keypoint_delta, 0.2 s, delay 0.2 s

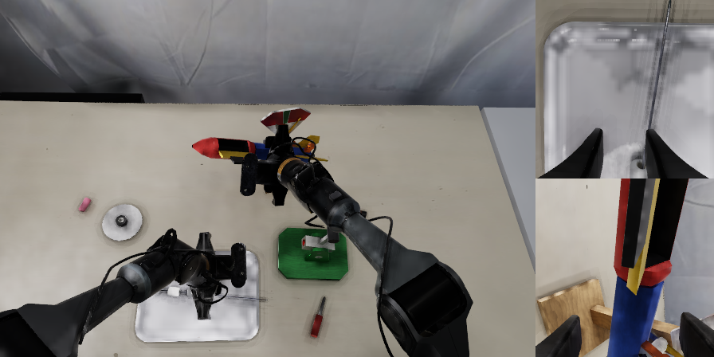R 35 752 462, -29 69 66, 1 -69 73, 64. L -70 854 225, 22 97 10, 4 9 -99, 26. Camera 926, 4 88 48, 100 -4 0

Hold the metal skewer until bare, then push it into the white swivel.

R500500500500503496500497503 L512504496502497485509503476
